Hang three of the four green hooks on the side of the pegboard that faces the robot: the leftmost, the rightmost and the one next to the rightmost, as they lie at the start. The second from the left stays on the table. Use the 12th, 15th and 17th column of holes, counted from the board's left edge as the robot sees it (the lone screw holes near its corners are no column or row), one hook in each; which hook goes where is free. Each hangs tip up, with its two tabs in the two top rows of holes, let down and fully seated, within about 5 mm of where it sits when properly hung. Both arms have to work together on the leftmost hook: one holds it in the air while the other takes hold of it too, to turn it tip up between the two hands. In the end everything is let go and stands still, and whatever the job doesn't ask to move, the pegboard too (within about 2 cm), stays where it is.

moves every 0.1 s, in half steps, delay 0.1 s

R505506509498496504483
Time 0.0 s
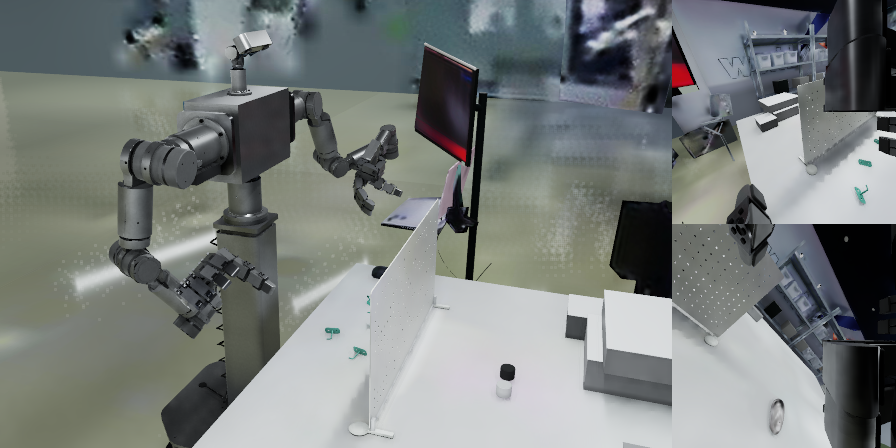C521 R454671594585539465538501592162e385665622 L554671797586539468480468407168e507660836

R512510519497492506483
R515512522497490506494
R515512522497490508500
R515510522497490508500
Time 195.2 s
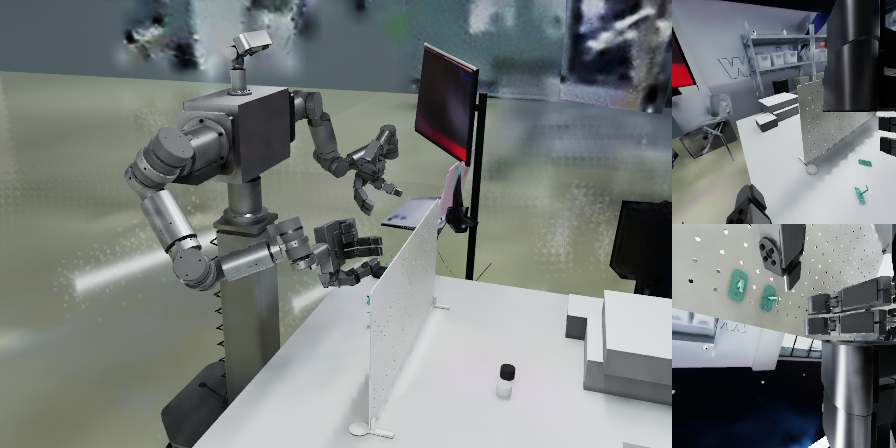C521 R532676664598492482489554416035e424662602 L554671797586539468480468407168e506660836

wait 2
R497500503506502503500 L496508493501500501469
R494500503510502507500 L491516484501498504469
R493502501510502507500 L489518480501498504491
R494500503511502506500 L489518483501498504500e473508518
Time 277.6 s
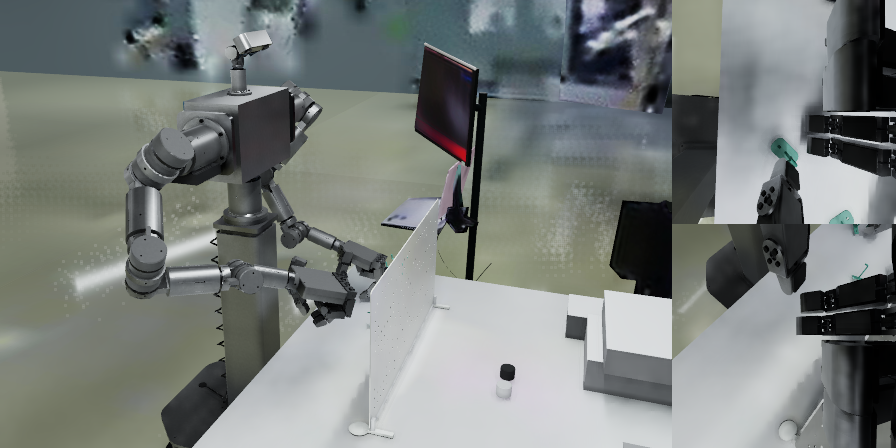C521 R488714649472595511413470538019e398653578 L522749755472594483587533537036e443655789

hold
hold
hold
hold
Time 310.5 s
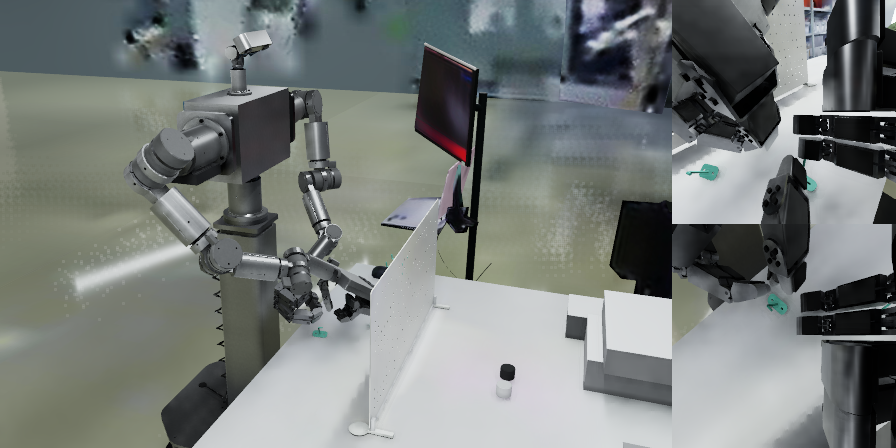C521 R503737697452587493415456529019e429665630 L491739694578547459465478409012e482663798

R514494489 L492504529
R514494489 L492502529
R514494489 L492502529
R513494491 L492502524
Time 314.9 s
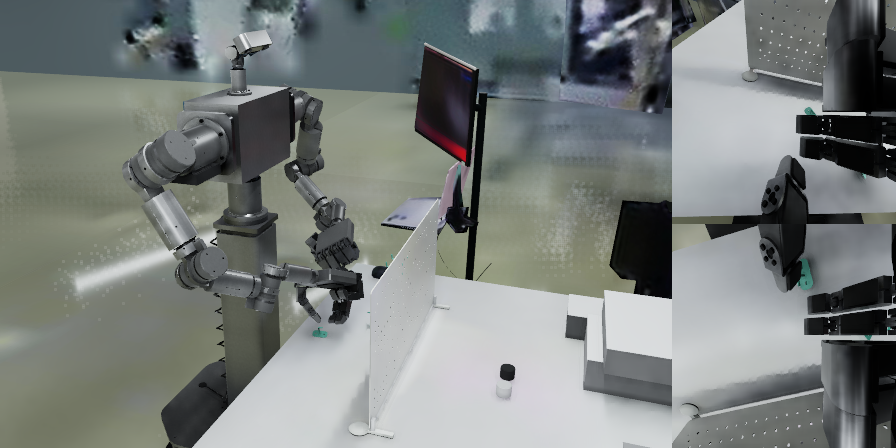C521 R497738688500591459400496492034e415670622 L510727741544590507551482416018e468665840

R483508505499494496500 L515484505499472523500
R493504501 L517484503499472523500
Re487500521 L515482505498474524500
Re484500526 L518482505499474523500
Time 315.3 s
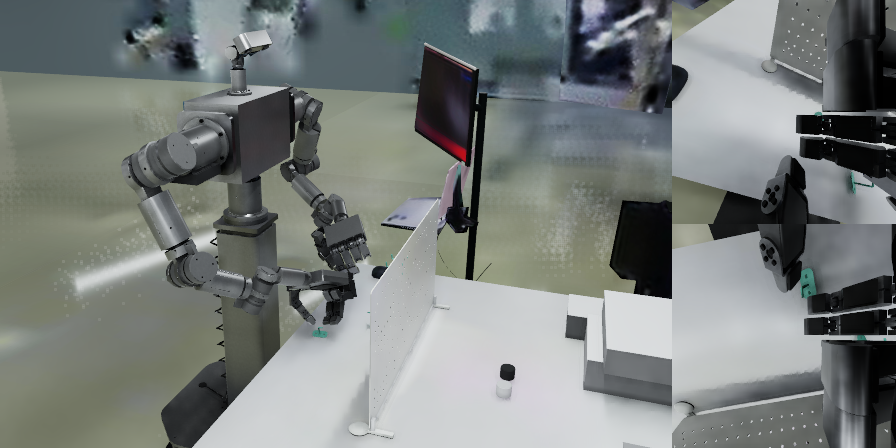C521 R494739688505590458401500488034e409671626 L514723742522597513572493431018e465664840

L510490502501484513500
L508490500500486511500
L513488502499480517500
L511490503498484513500
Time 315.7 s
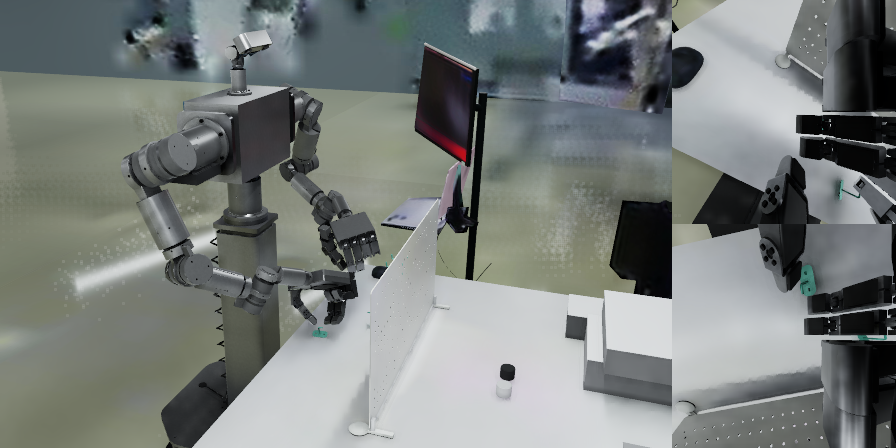C521 R494739689505591458401500488034e407671628 L517721743507599515582503442018e464664840

L510490502500486511500
Re491498517 L510488502500484514500
Re491498517 L511488500500486511500
L508492500500490508500
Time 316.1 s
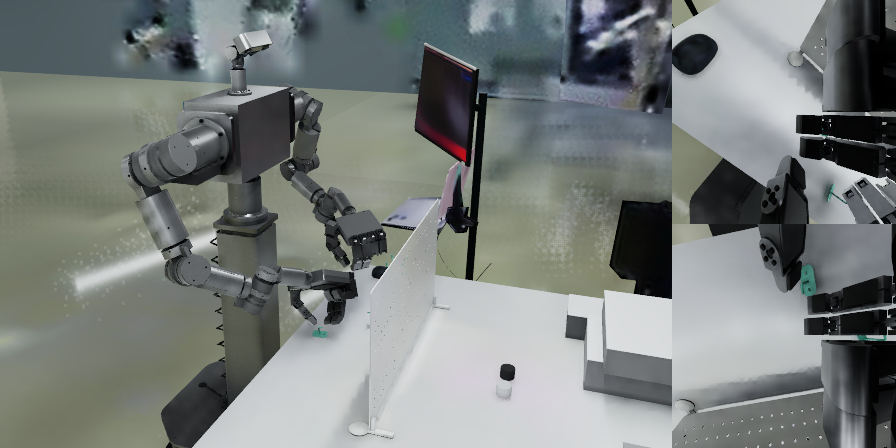C521 R494739689504591458401499488034e407670629 L519719743495599514587511452018e465664841

L508492500500490508500
L507492502500490508500
L507494502501492507500
L507494502501492507500
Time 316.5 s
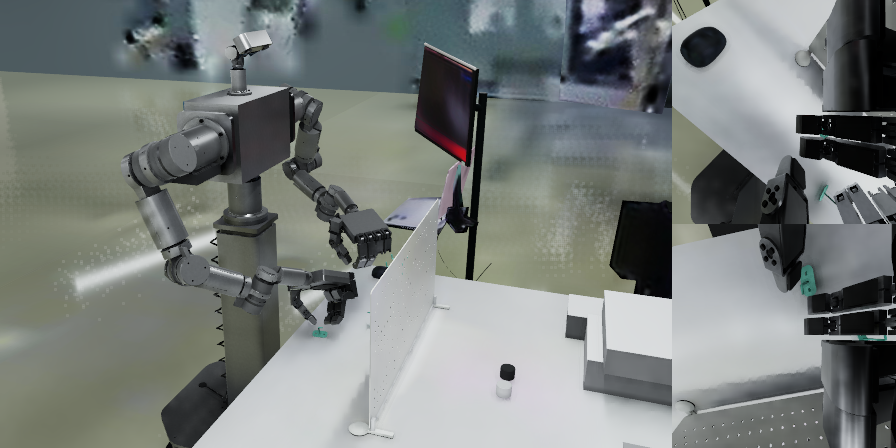C521 R494740689504591458401499488034e406670630 L520717743487598514589517458018e467664843

L507494499500492506500e504500502
L506496500500492506500e503500500
L506496500500496503500
L504496502500496503500
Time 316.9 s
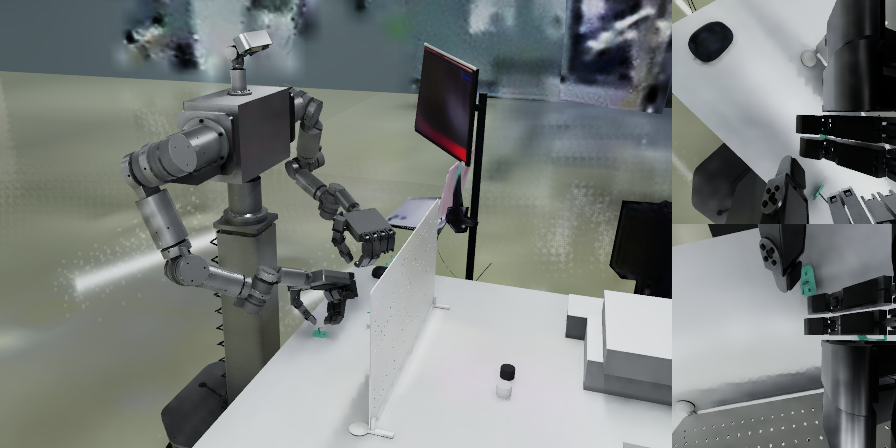C521 R494740689504591458401499488034e406670630 L521716743483598513590521463018e469663844

L503496500498494504500
L503498500500496503500
L503496500501496504500e521496511
L506496500500496503500
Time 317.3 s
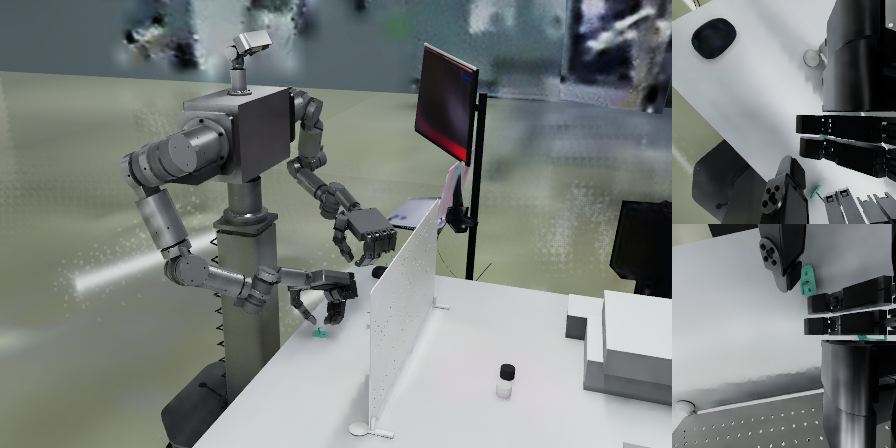C521 R494740689504591458401499488034e406670630 L522715743478597512591524466018e471663845

L507498502500496503500
L503496500500496506500e531492515
L504496502501498501500
L504498502501496501500
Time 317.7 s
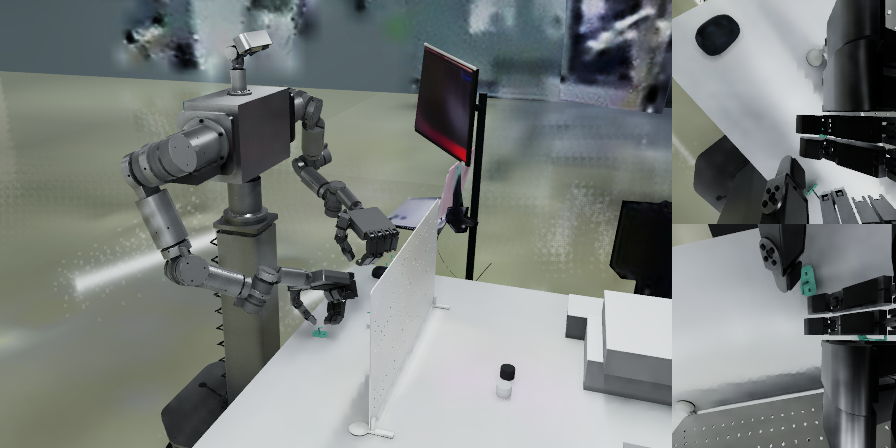C521 R494740689504591458401499488034e406670630 L523714743476596511591526468018e475662847

L503498500500496503500
L503496500500496503500
L504496499
L503498500501500501500
